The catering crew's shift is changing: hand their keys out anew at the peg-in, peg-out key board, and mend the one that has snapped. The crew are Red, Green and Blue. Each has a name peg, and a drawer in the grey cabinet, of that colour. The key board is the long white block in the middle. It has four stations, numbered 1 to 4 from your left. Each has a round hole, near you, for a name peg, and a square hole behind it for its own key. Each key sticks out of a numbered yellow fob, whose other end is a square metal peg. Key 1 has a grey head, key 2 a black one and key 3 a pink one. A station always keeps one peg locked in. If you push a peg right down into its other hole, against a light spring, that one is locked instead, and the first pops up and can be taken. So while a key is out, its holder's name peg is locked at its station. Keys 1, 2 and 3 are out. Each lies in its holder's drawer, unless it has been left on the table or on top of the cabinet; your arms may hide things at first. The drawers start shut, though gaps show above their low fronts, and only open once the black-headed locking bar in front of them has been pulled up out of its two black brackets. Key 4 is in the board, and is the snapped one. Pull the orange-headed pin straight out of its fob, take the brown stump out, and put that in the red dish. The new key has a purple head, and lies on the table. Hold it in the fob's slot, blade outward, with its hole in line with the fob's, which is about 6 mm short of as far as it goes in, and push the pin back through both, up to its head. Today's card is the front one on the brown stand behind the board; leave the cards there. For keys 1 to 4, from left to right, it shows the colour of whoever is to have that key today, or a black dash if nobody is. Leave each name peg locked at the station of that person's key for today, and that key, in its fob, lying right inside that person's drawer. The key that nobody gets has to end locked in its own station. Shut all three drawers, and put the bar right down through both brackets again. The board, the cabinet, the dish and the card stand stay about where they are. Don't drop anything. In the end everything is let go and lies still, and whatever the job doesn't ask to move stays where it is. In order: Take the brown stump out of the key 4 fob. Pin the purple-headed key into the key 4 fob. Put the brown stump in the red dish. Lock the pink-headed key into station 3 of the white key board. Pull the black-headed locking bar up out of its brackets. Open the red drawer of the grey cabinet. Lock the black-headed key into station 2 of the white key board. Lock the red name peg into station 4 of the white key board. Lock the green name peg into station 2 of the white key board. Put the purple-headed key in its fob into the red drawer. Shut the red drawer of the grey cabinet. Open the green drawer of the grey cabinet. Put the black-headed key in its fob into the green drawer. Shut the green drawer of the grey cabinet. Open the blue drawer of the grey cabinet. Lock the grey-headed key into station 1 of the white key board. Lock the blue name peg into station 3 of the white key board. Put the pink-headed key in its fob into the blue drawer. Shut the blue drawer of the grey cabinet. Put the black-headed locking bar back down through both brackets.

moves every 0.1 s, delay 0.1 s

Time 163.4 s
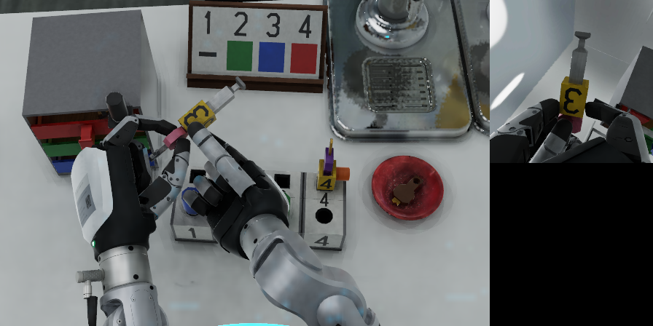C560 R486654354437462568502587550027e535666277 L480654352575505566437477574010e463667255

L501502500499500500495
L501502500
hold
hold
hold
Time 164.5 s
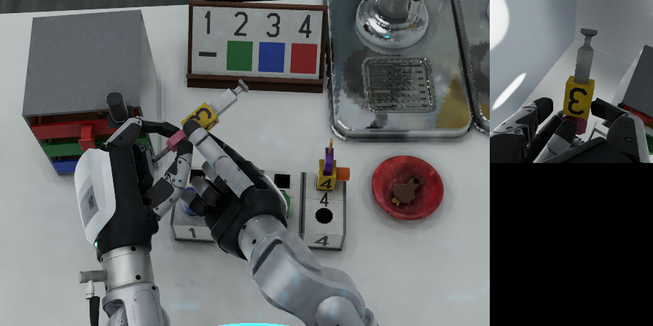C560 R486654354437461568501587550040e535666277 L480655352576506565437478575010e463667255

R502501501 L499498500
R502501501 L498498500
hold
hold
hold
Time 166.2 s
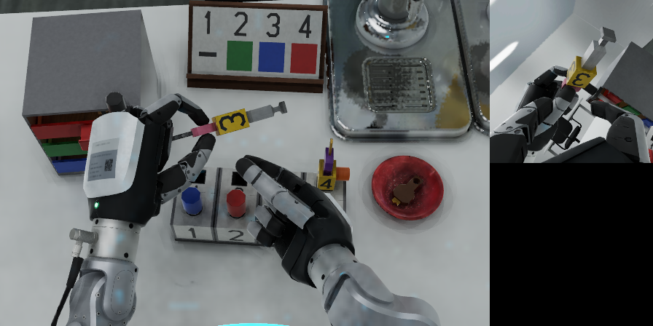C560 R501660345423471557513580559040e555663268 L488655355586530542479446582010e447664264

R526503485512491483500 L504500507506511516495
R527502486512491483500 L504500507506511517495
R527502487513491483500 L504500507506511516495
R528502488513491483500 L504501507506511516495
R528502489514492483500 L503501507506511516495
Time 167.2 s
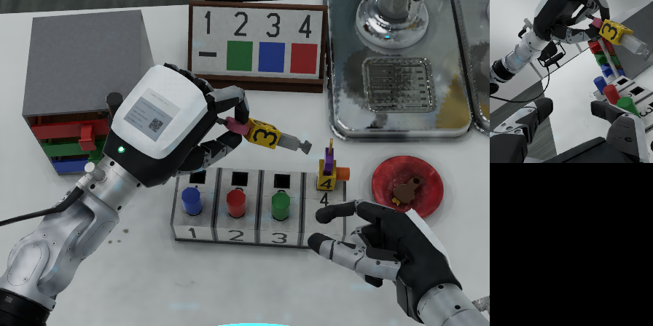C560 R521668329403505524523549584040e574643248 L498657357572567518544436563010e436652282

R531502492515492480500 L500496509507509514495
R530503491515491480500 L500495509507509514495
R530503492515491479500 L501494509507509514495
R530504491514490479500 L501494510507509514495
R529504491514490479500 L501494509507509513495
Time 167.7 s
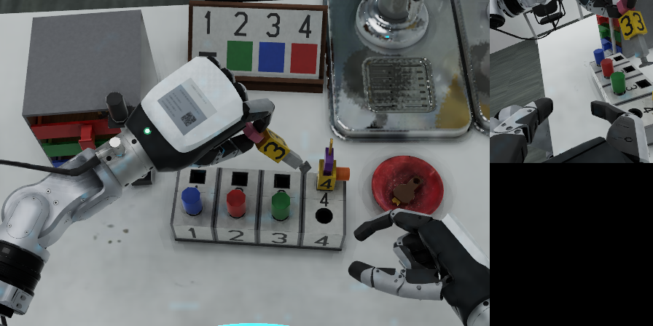C560 R532671323405528513521528594040e575636242 L502661356554583513571446545010e437645292

R529504492514490479500 L501494509507509513495
R528505492513490479500 L501493509507509513495
R528506491513491479500 L503491510508509513495
R527506492513491479500 L504492509507509512495
R526506492513491480500 L505492509507509512495
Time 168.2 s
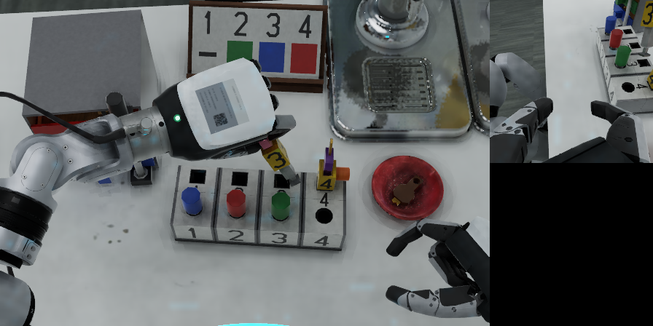C560 R541674318415552505510507599040e575634240 L505664356533593513591465523010e441637301

R524506495512491480500 L505492509507509512495
R522506498512491480500 L506491509508509512495
R516502501508495486500 L506491509508509512495
R511499502505498492500 L507491509507509512495
R509497503502501497500 L508491509507509512495
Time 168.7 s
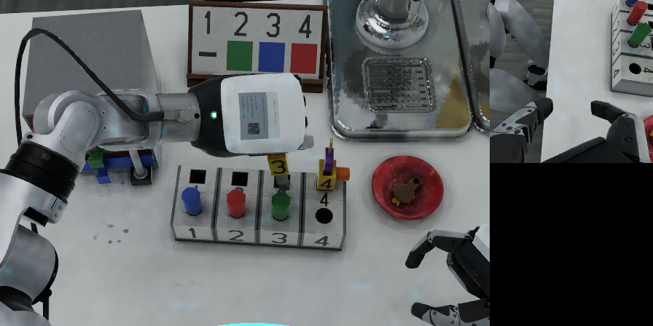C560 R547678315429571502496493600040e575634240 L508667356511598519599489500010e448629308

R508497503 L508492508507508511495
R508496503 L505490509505504505495
R508496503 L503490509503500499495
R506496502 L502490509502497496495
R504497502 L505490509502497494495
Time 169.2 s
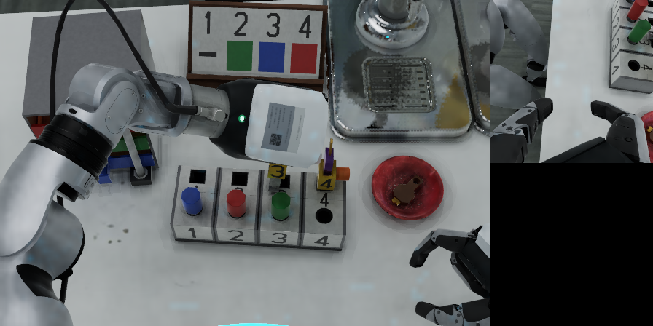C560 R548677315431572503496492600040e575634240 L509670355497597524599506487010e454624311

R502498501 L506491509502497494495
L504491510502497494495
L503491508501497495495
L502490508501497495495
L502490508501496495495
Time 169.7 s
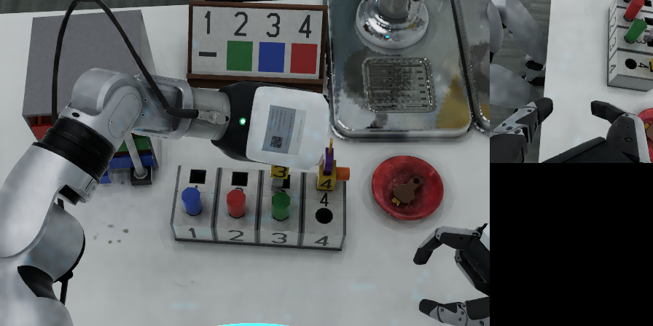C560 R549677316431572504497491600040e575634240 L510671356499597525599505487010e454625311

L502490507500496496495
L502490507500496496495
L501491506500497496495
L502491504501498496495
L504491503501499497495
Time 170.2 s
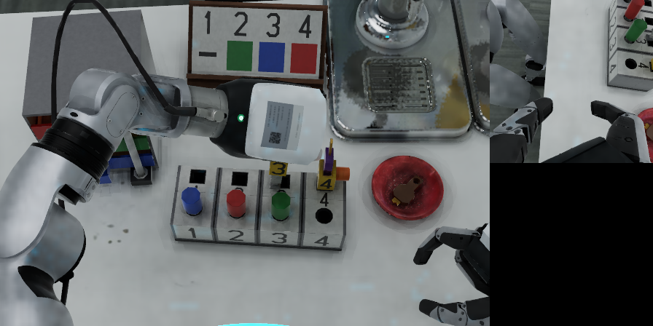C560 R549677316431572504497491600040e575634240 L510670357499597525599504490010e454625311

L504493502
L503495501
L502497501
L501497501
hold
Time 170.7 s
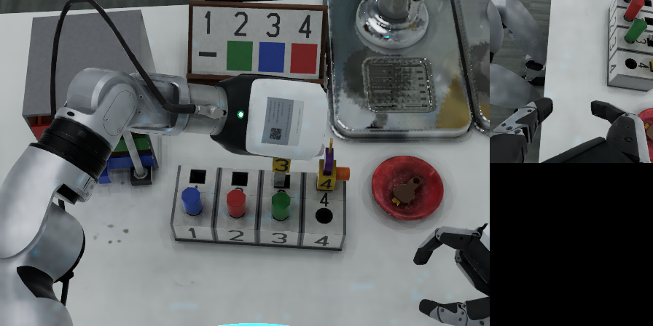C560 R549677316431572504497491600040e575634240 L511669357501597525600501490010e454625311

hold
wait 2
L500500500501501499495
L500501499503501498495
L500502499503501498495
L499504498503501498495
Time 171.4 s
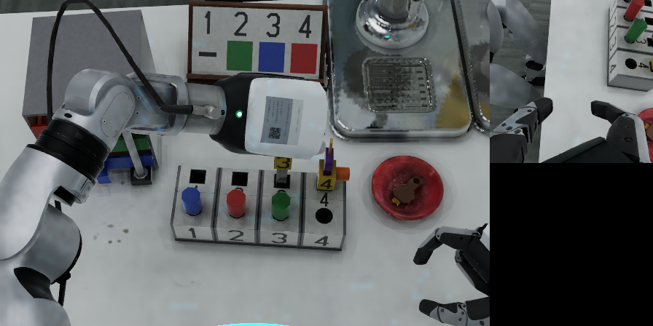C560 R549677316431572504497491600040e575634240 L511668357503596527599500489010e453625310

L499502500
L499502500
hold
L499502500
L499502500
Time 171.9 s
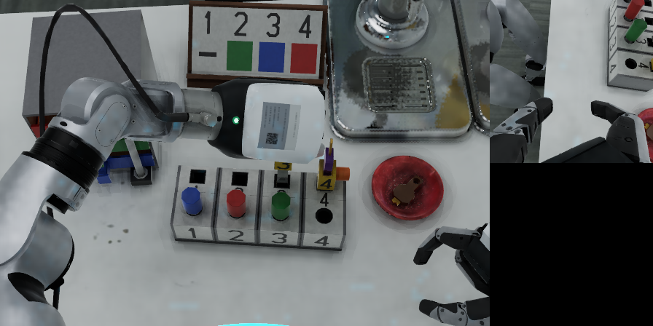C560 R549677316431572504497491600041e575634240 L511668357505596529599498489010e451626310

L499502500
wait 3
L500502500
L500504500
L499505499
L499505499
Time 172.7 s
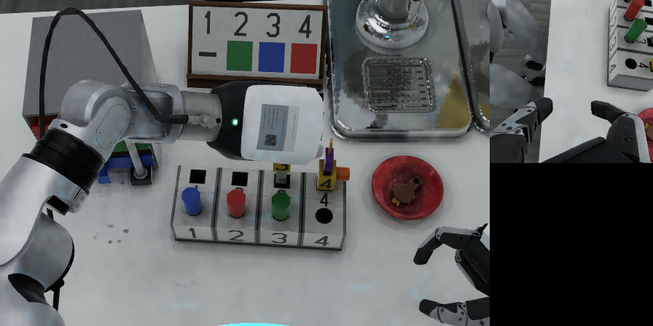C560 R549677316431572504497491600041e575634240 L510670357505596529599498489010e451627309

L498505498
L498504498
L499505498
L500506499
L501506500
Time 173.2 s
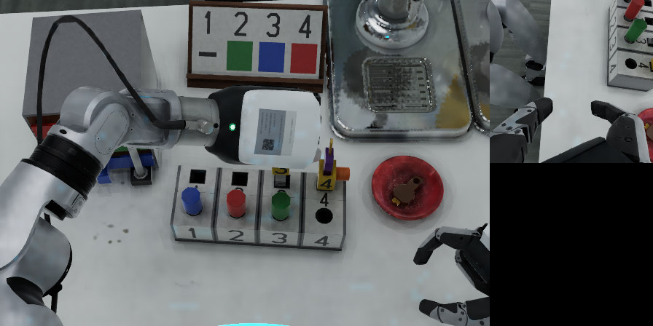C560 R549677316431572504497491600041e575634240 L510671357506596529599497489010e450628309

L502507501
L500506501
L499504500
hold
hold
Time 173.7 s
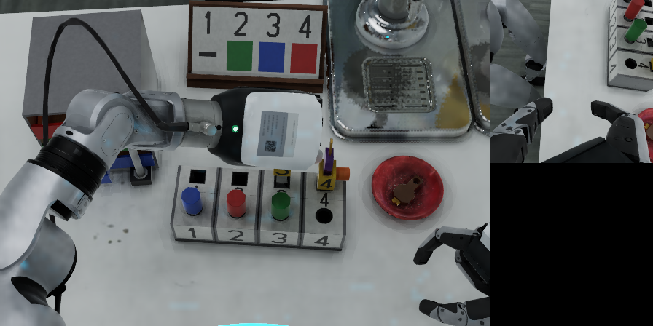C560 R549677316431572504497491600041e575634240 L511672357505596529599498489010e451629309

hold
hold
L499506499
L498510498
L497515499
L498516499
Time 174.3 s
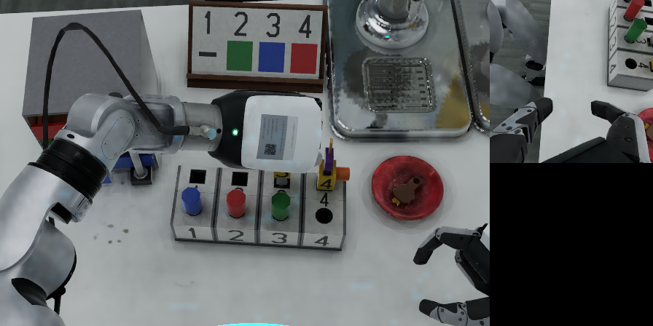C560 R549677316431572504497491600041e575634240 L511674357506596529599497489010e451630309

L498514499
L498513499
L498512499
L498512499
L498512499
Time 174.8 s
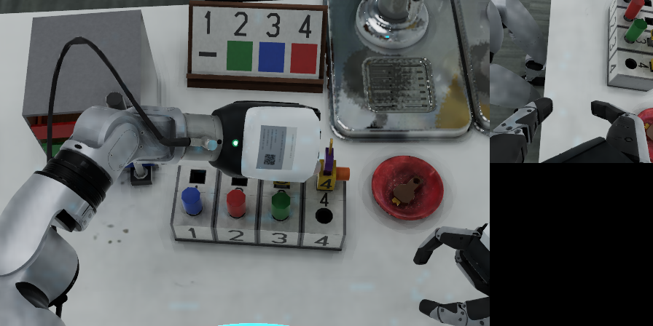C560 R549677316431572504497491600041e575634240 L511679357506595530599497489010e451632308

L498512499
L498512499
L498510499
L498507499
L497505499
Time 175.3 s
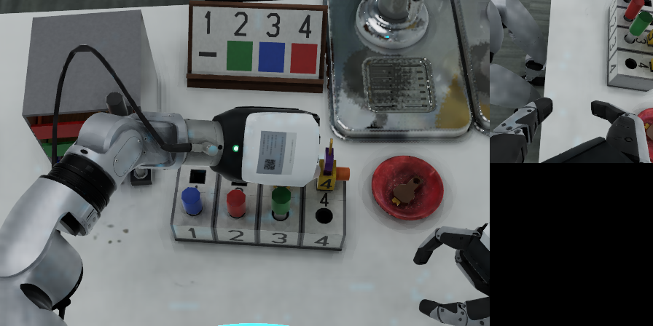C560 R549677316431572504497491600041e575634240 L511681357506595530599497489010e452633308

L498505498
L498505498
L498504499
L498503499
L498503499
L498502499
L498502499
L498502499
L499502499
L499502499
L498502499
L499502499
L499501499
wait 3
L499501500499500500521
L499501500499500500521
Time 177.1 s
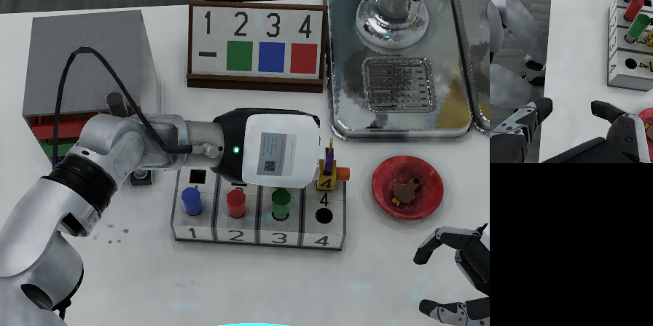C560 R549677316431572504497491600041e575634240 L511682357506595530599497489010e452634308

L499501500500500500511
L500500501501500500505
hold
hold
hold
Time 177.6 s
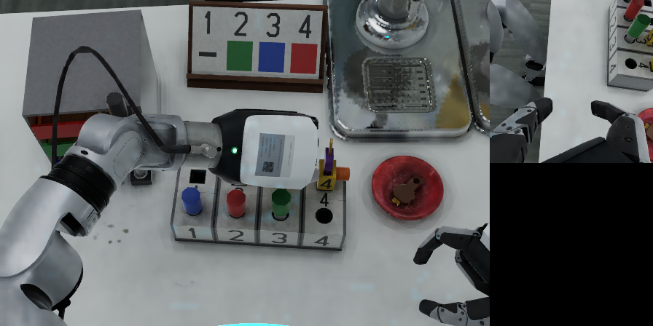C560 R549677316431572504497491600041e575634240 L510682357506596529599498489019e452633308

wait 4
L501490500
L501481500
L502472499
L504464501500500497500
L505459503502500496500
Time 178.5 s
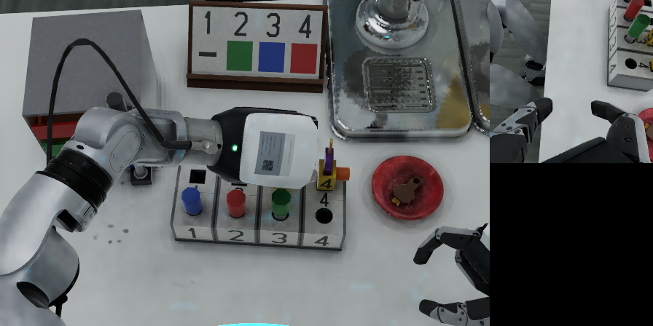C560 R549677316431572504497491600041e575634240 L509680356502596527599501489020e451632308

L506457505503500495500
L507461500500496492500
L508465494497492490500
L507468486494488486500
L505469484493486485500
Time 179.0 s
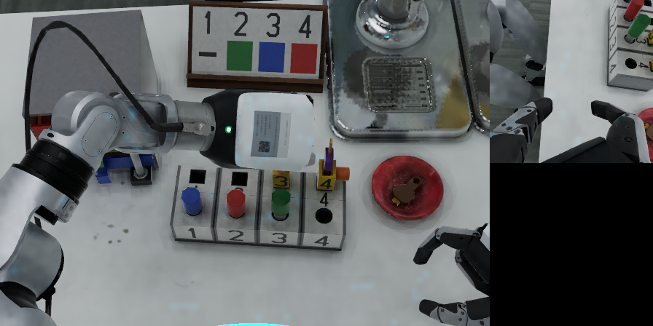C560 R549677316431572504497491600041e575634240 L507671355502597523600499497021e447630307

L501471483493485484500
L499471484493484483500
R489495508 L500473486495487483500
R478489517500500501500 L500475489496489485500
R469485522 L498477492497489487500
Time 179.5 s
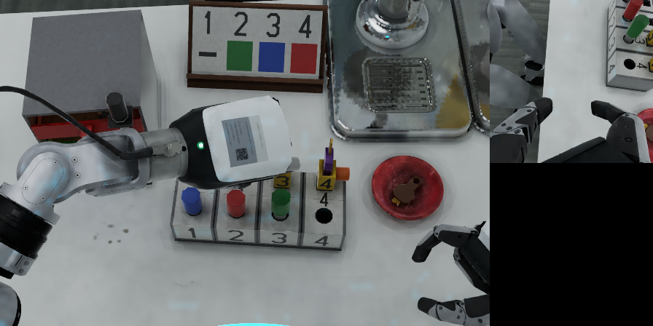C560 R547676317431572505497491600041e576634241 L502669347511599510596487523021e437637298

R467485522499499504496 L496479492497489487500
R467487521498500504500 L495481491497489487500
R468487521497500504500 L494482492497489488500
R468488520497500504500 L493482493497489488500
R468489520497499505500 L492483493497489488500
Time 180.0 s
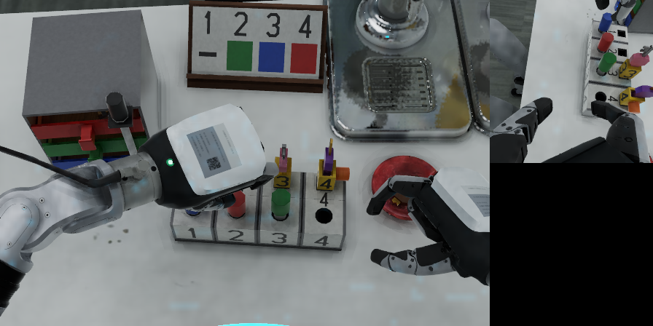C560 R534667329427568505497490599041e578636249 L497668341521598502589480542021e430640288

R468491519497499505500 L491484493497489489500
R468492519496499505500 L490484493498488489500
R468493519496499505500 L490484494498488489500
R469494519496499505500 L490485495498488489500
R468494520496499506500 L490484495498489489500e496502477
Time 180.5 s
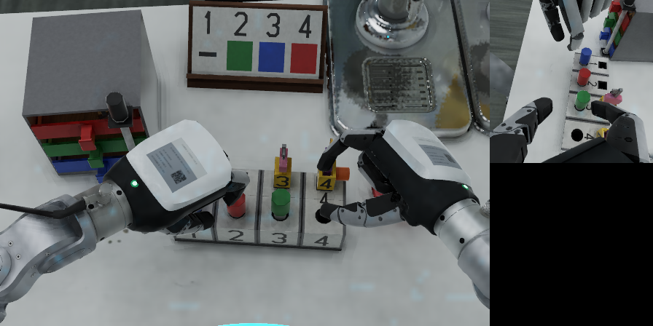C560 R520661340420561502496492600041e577641264 L490669336531595496577478560021e426640277

R468494521496500506500 L489485494498488490500e497502476
R470495522497500505500 L488486495498488490500
R470497521497500505500 L487487495498488491500
R469496522498500506500 L486488495498488491500
R469494523499500506500 L487487495498488491500
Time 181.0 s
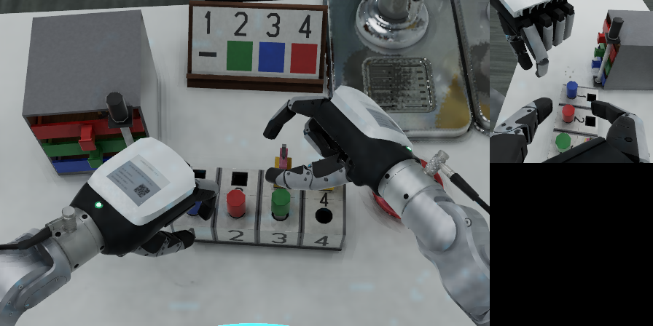C560 R505657349413550497495497600041e570647279 L484669331542590492562478575021e424640266

R468495524499500506500 L486488495498488491500
R467496524499500506500e468510525 L485489495498488491500
R466496523499500506500e467509522 L484491495498488491500
R466498523500500505500 L484492495498488492500
R466499522501499505500 L482493495498488492500
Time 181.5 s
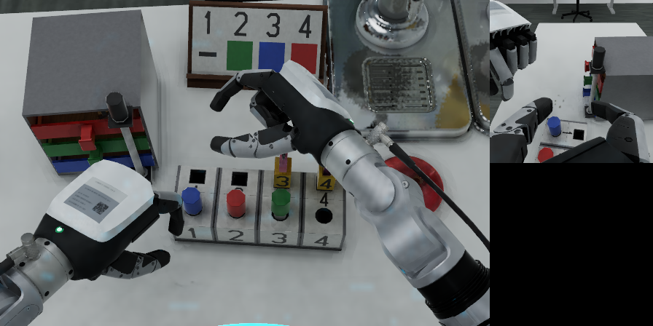C560 R490656359407537495495502600041e558652290 L476670326553585492544481588021e424639254

R463499520502499506500 L482494494498488492500
R462502517502498505500 L480497494498488492500
R462505514502498504500 L479499494498489492500
R465506512503498503500 L479500495498490493500
R472503507504498502500 L484498497499492495500
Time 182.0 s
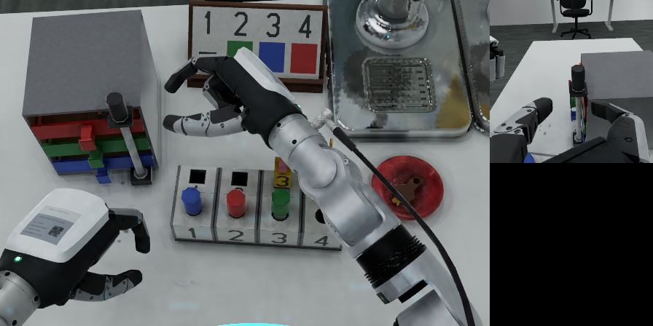C560 R476659368404526494495505600041e545652297 L467672322562578494526486596021e426638245

R480499502504498500500 L485499498500493495500
R484494498505498498500 L485500499500493496500
R484491496505497498500 L485501499499493496500
R484491495505496498500 L488499499500494496500
R485492495505496498500 L490498500500495496500
